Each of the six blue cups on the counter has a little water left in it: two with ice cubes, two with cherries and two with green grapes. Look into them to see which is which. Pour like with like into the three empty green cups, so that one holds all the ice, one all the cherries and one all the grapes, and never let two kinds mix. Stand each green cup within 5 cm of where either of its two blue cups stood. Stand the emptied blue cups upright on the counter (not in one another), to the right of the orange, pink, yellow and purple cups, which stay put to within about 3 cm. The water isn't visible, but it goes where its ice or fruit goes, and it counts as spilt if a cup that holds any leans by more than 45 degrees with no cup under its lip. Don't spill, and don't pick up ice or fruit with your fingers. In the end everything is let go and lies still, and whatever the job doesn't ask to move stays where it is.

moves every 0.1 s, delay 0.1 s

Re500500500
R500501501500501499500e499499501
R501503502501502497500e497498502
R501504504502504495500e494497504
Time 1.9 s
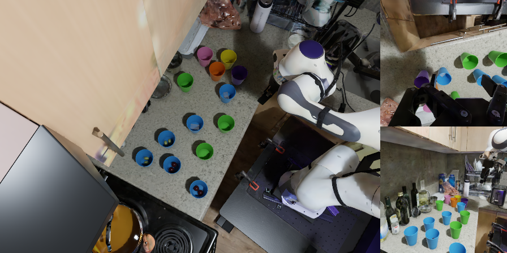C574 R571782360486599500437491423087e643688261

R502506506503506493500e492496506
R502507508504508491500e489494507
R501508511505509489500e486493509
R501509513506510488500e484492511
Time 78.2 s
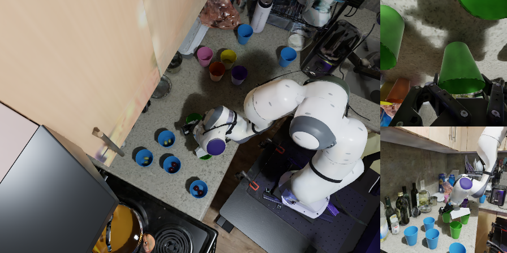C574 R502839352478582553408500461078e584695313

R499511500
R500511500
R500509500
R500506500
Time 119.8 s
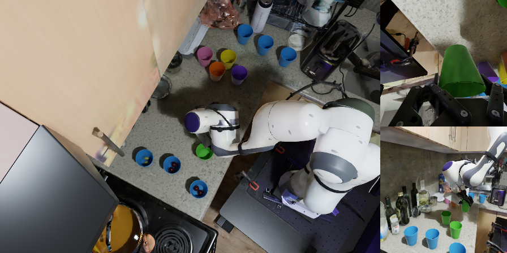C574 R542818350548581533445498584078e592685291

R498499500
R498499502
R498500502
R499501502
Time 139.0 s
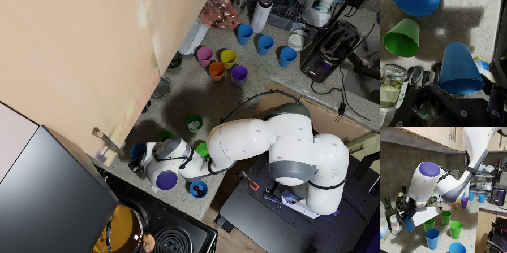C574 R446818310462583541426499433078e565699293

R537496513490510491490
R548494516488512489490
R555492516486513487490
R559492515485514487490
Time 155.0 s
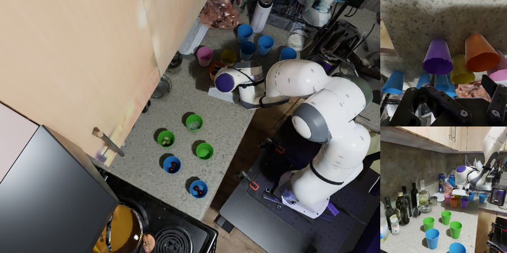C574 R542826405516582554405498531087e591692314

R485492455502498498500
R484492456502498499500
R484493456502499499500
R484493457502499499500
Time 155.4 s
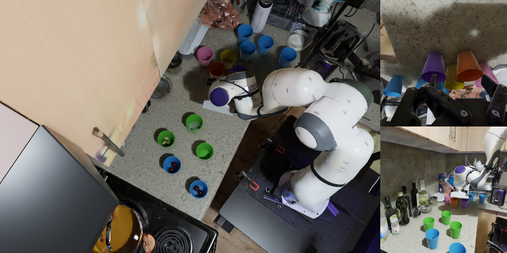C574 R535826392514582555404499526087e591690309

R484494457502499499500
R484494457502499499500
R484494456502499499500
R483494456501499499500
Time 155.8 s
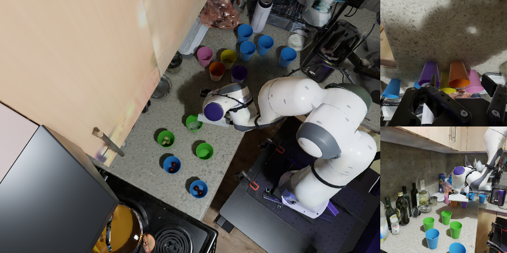C574 R528826379511582556402499521087e590689304

R483494456
R483494456501500500500
R483494456501500500500
R484495456501500500500
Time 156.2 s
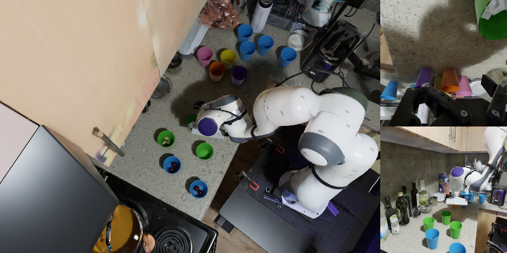C574 R520826366508582557401499516087e589688300

R484495457501500500500
R483495457501500500500
R483495457500500499500
R483495457500500499500
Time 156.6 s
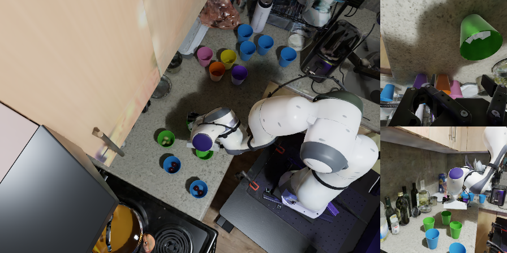C574 R513826353506582558401499512087e587688297

R482495457
R481495458501500500500
R479495459
R477495459501500500500
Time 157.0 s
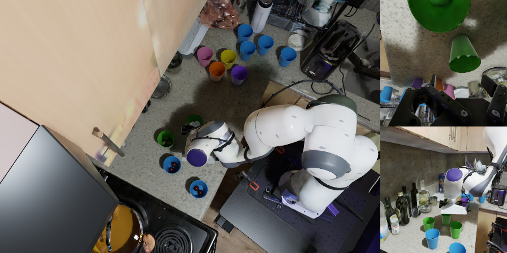C574 R507825340504581558400499508087e585687293

R476497459500500500500
R475499459500500500500
R475501459500500499500
R475503458500500499500
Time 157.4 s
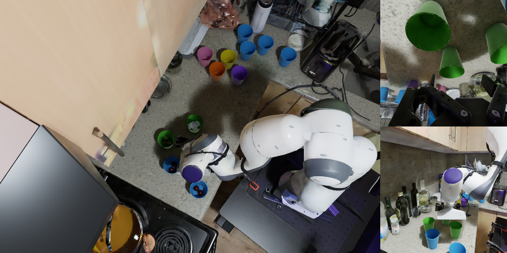C574 R500823328500581559400498503087e583688291

R475503458499500499500
R474504457
R474504457499501499500
R474504457499501499500
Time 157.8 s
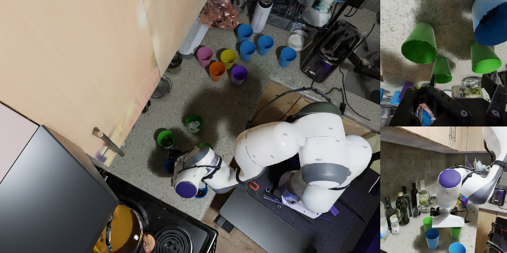C574 R492823315498581559400498499087e579689289

R474507457499500499500
R476510459
R482510469499502498500
R485513474499502498500
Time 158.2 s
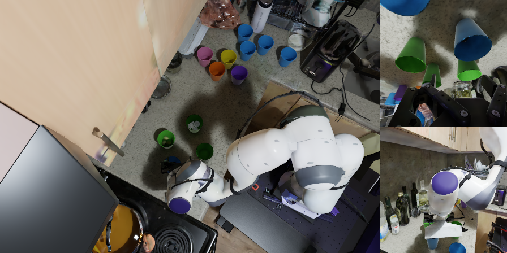C574 R485824303495581559400497495087e574692288

R487515478499503498500
R489515480499503498500
R490514482499503499500
R492511486
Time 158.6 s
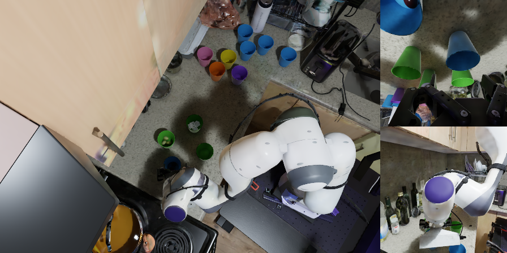C574 R482827298495581558400498494087e570694288

R493509489
R494508491501502499500
R494508491
R495508490
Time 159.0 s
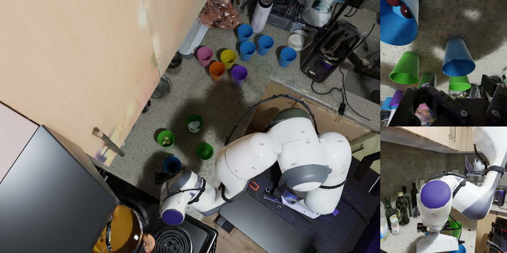C574 R480829295495582557400499493087e567696288

R494509491
R494508491
R495507494
R496505497
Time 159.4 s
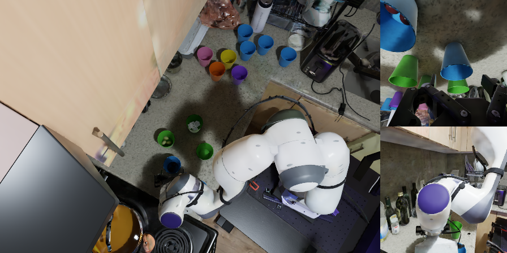C574 R480830292495582557400499493087e566697288

R497504499
R497503499
R498503499
R498503499
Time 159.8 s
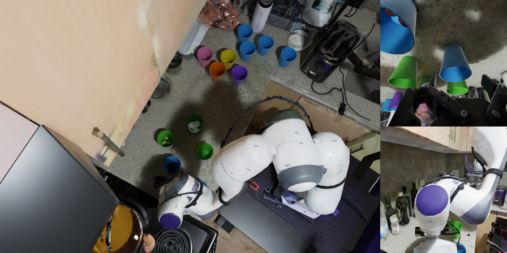C574 R479831292496582557400499494087e565698288

R498503499
R498502500
hold
hold
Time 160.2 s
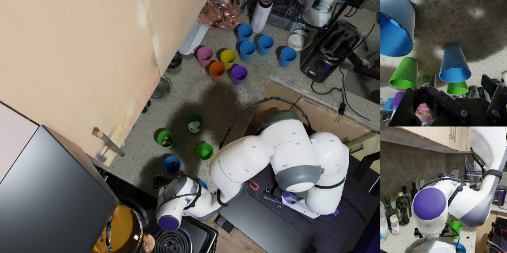C574 R479832292497581558400499495087e563699288

hold
hold
hold
hold
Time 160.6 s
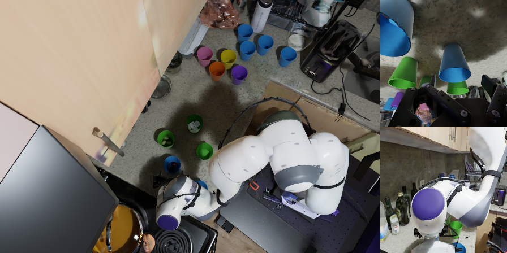C574 R478832292497581558400499496087e563700288

hold
R500505501
R499512503
R497520505
R495528506
R494531506
R494533506
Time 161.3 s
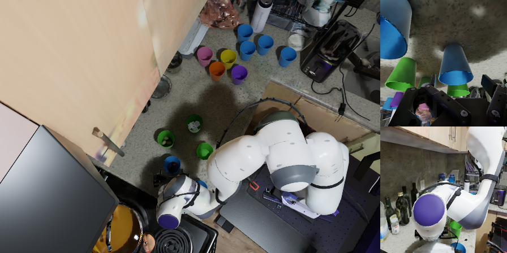C574 R478837295497580560400500495087e560702289

R494529508
R494524511497499501500
R495516514497499501500
R495510516497500501500
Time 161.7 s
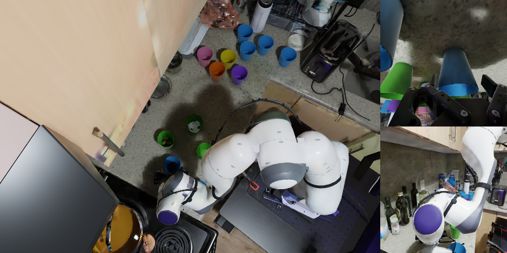C574 R478843299497580560400500495087e557706290

R496506515497500501500
R497504513496499501500
R497504507496499501500
R498504503496499501500
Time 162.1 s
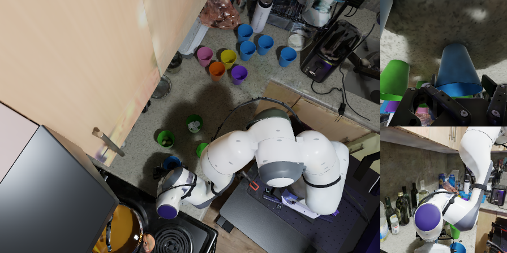C574 R477844304497579561400499496087e556706292

R499504499496498500460
R499503498496498500460
R499503498497498500460
R500503498497498500460
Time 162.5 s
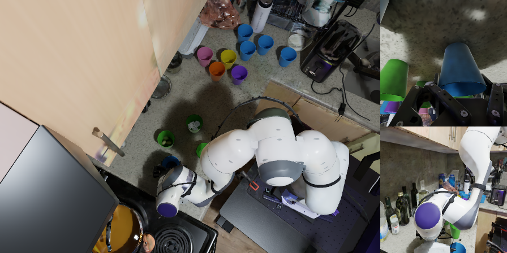C574 R477844304497580561400499496078e556706292

R500504498497498500460
R500504498497499500460
R501504498497499500490
R501504498497499500490
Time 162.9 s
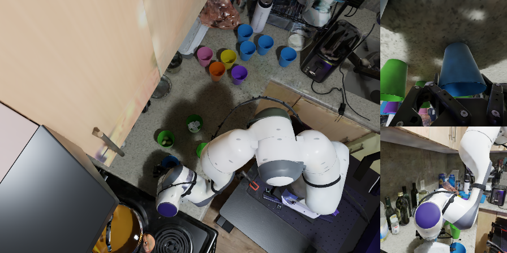C574 R476844304497580560400499496078e557706292

R501504498497499500490
R501504497497499500490
R502495497497499500490
R502487497497499499490
R503473497
R506459498
R508444497
R512434498
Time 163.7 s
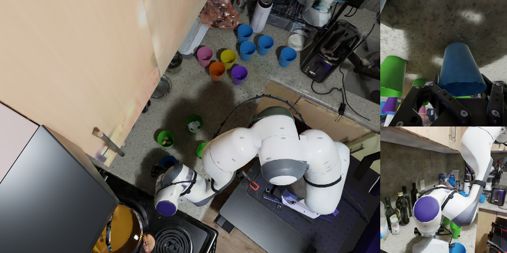C574 R474837304495581558400498495078e560703292

R516435498
R519439500
R520457500
R519475501501501497490
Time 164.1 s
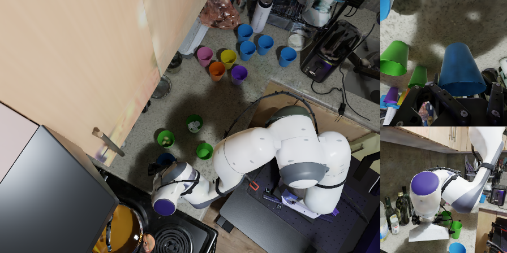C574 R474821303494581558400496494078e568696290

R518488501501501497490
R517495500500501496490
R515496500500501497490
R512495500500501497490
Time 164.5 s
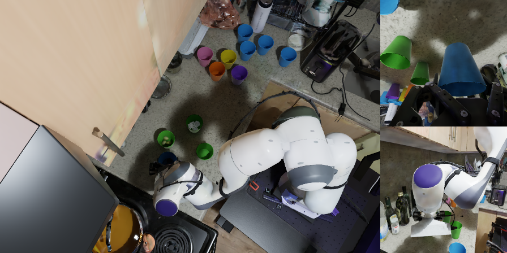C574 R476819303494581558400497494078e571693288

R510494500
R507494500
R504496500
R502498500
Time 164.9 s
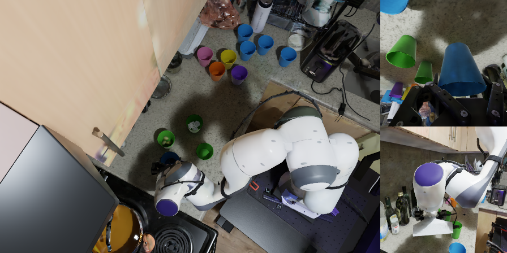C574 R478818303496581558400499495078e573693288

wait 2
R499501500
R498501500
R498501499
R498501499
R498501499
R498501499
R498501499
R498501499
R498501500
R498501500
R498501500
R498501500
R498501500
R506501501499502500490
R514502502499503500490
R527502504496505500490
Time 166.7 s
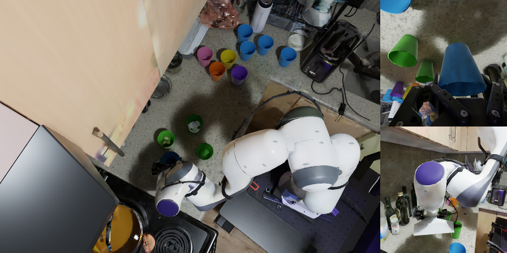C574 R479818303497581558400499496078e574692288

R540501506493507500490
R549498506488508501490
R554495506483508502490
R557492506480508504490
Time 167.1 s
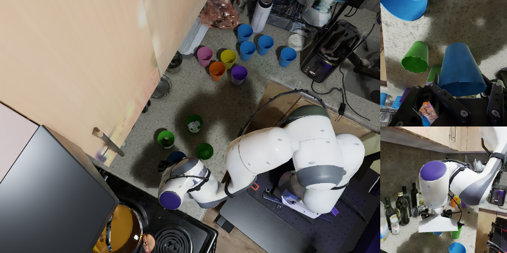C574 R489820304504588548400502505078e579689287

R558491506478508505490
R556492505478508506490
R554493505478508507490
R543495503478508508490
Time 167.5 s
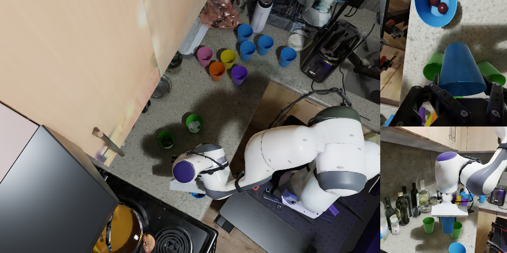C574 R503820304506597522401503514078e592684284

R534496502478509508490
R521498502479509509490
R511500501479509509490
R504503501478509509490
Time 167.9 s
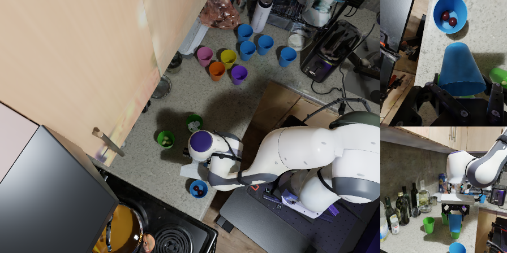C574 R511820304501600496403502523078e599682281

R500504501478509509490
R498507500478510509490
R498510499477510508490
R498514496477509508490
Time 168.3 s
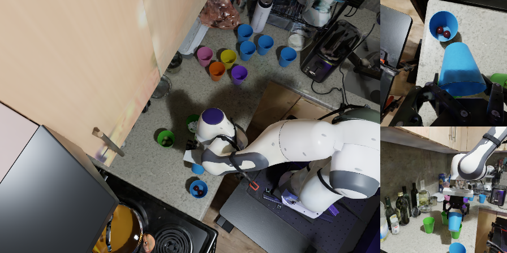C574 R510822304489596473406498533078e598683284

R496515496476509508490
R494515497476509509490
R494515499475508509490
R495512502475507510490
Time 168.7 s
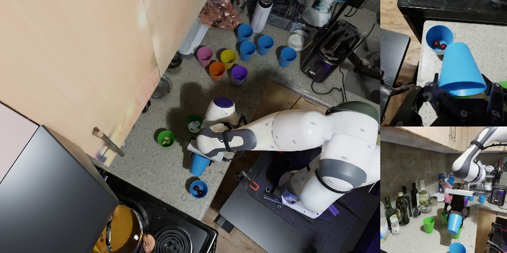C574 R509826301477585453409498542078e593685291

R496510504474506510490
R497506506474504511490
R499503507474503511490
R500500508474502511490
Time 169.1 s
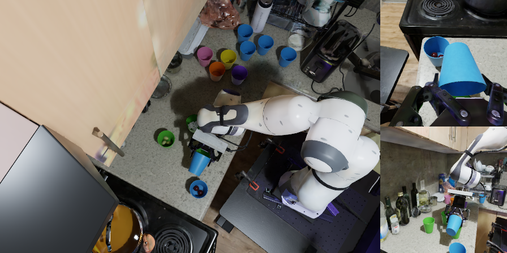C574 R508827302466567434411499545078e588689300

R501498509474501511490
R502498509474501511490
R503498509473501511490
R504498509473501511490
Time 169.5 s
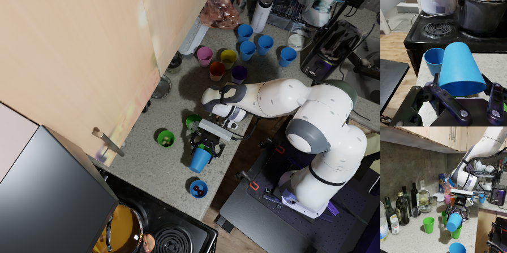C574 R508825303458543420411498546078e584695313

R504498509473501511490
R504498509474501510490
R505499509474500509490
R505500507478500507490
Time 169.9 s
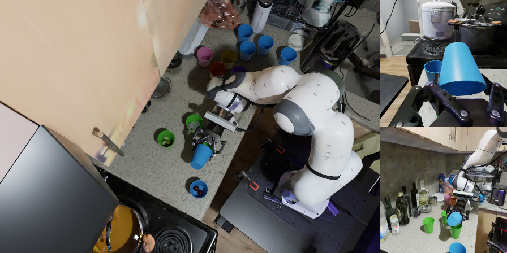C574 R509823306453516413412498547078e581705326

R506502506481499505490
R506503503487498502490
R506503500492498500490
R506502498496497498490
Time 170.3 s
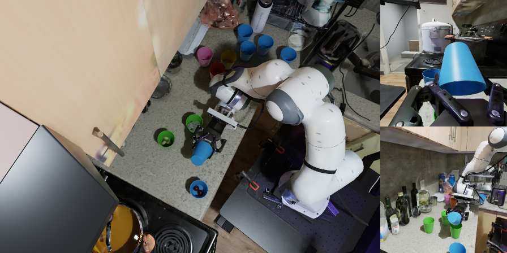C574 R508823308451500413413498549078e579713334

R507500497497497497490
R508500496498497497490
R509500496498497496490
R509501496498497496490
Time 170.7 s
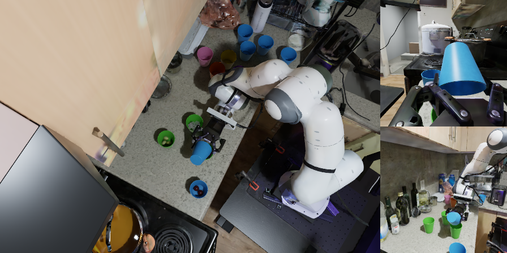C574 R508823308452499412412497548078e579715335

R508501497498498496490
R506501498499499497490
R504501499
R502500499
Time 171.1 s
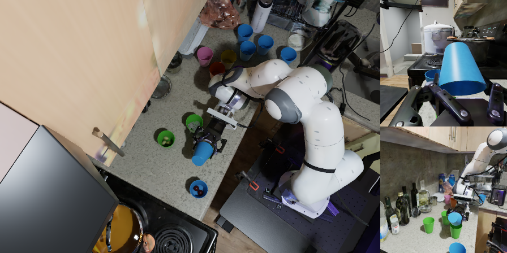C574 R510824307454499411411500546078e579715335

hold
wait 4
R499499499505500498490
R498499497509500496490
R497500496516500492490
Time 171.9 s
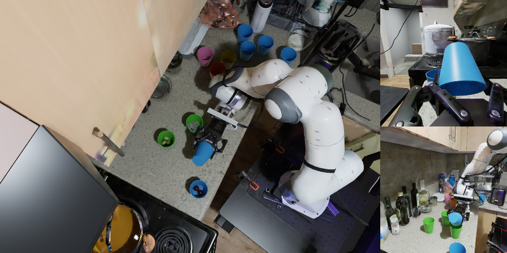C574 R510824307454500411411501546078e580713334

R496500493522500489490
R498498495526500487490
R501496497528500486490
R510494509527501487490
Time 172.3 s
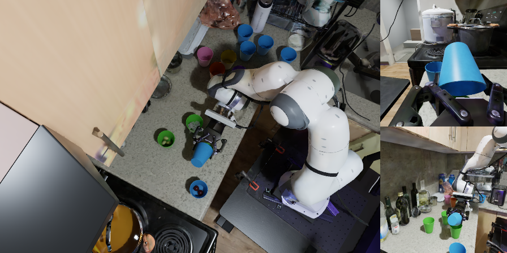C574 R509825307455523413411501546078e582704326

R519493519526502487490
R527495530524502488490
R531497537522503489490
R531499540521503490490
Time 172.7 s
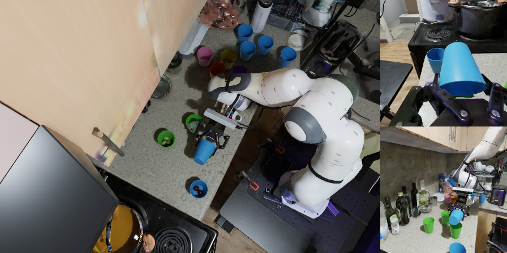C574 R515824314459547422412501547078e587694314

R530501540520503490490
R528501539520502490490
R528500539519502491490
R527497540519502491490
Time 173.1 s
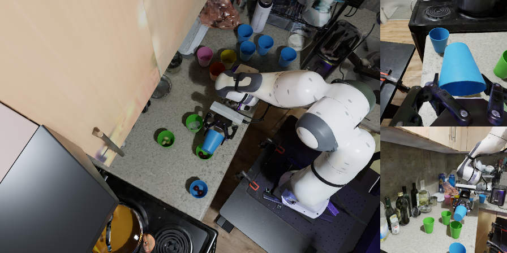C574 R524825326463565433413502549078e593689308

R527495541519502491490
R527493541518502491490
R527491541518502492490
R527490541517502492490
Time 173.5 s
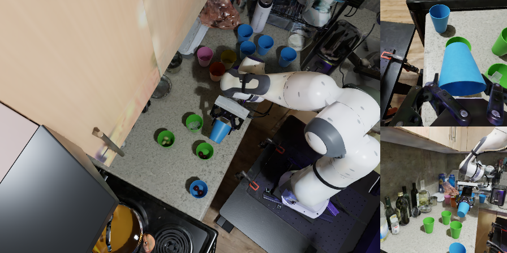C574 R533824339470578446414502551078e597686303

R526489541517502492490
R526488541517502492490
R526488542517502492490
R526488541516501493490
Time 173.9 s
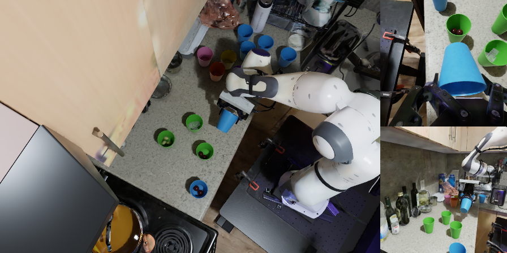C574 R541822351477588459415502553078e601685300

R526489541516501493490
R526490542516501492490
R526491542516501492490
R525492542516501492490
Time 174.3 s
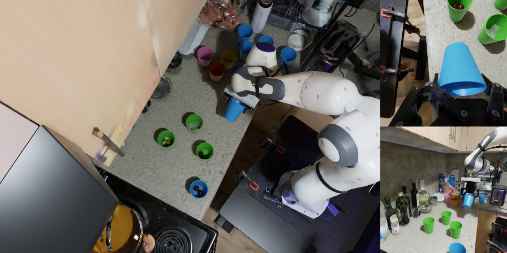C574 R550819363485595473416502554078e604684297

R525493543517501492490
R525493543517501492490
R525494543516501492490
R525494542516501492490
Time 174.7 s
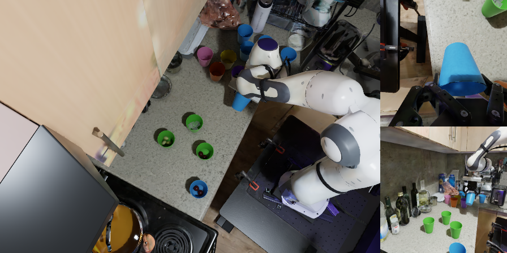C574 R559818375494599488417502555078e606683297

R524495543516501493490
R524495543516500493490
R524496544515500492490
R523498544515500492490
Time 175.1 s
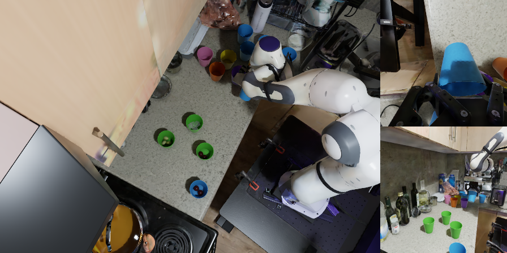C574 R568816387503600503418501557078e607683297

R522500545515500492490
R522501547515500492490
R521502548514500492490
R521502550514500492490
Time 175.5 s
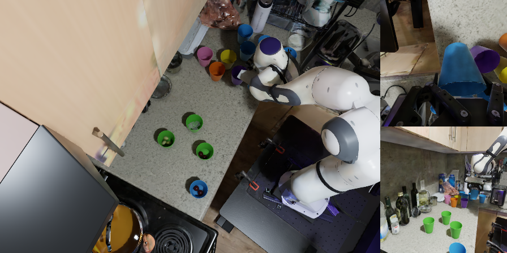C574 R577816398513598517419500559078e607684300

R520502552514500492490
R519503552514499492490
R519504552514499492490
R519504553514499491490
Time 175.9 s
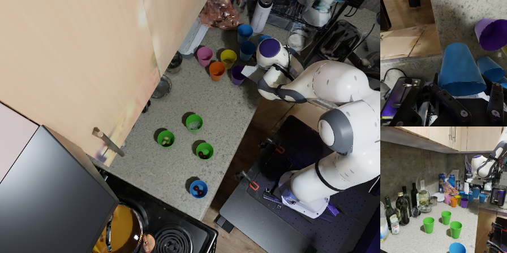C574 R586815410523593530420500560078e606685305

R519505552514499491490
R518505553513499492490
R517506552512499493490
R513512548509499494490
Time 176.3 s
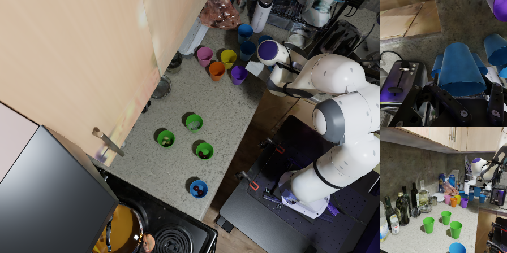C574 R595816422532585541421500562078e604688311

R509517543507498496490
R501529533504497498490
R496539525503497499490
R492546518501497499490
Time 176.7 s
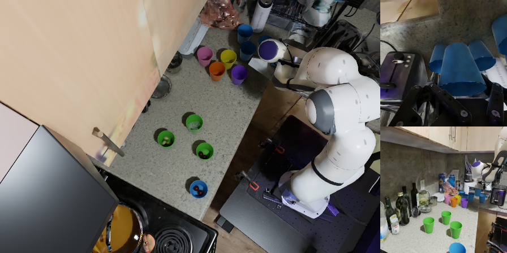C574 R600821430536582545422499563078e602693319

R491546515501496499490
R489537514501496500490
R489531513501496500490
R489525513501496500490
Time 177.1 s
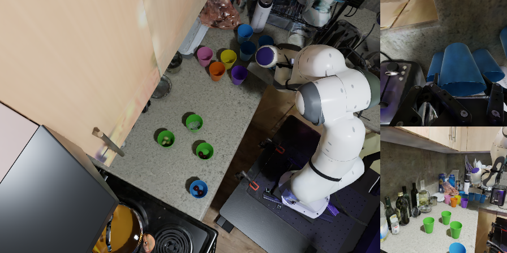C574 R600834430536582545422500563078e598698326

R490521512501496500490
R490519511501496500490
R490516510501496500490
R490514510501496500490
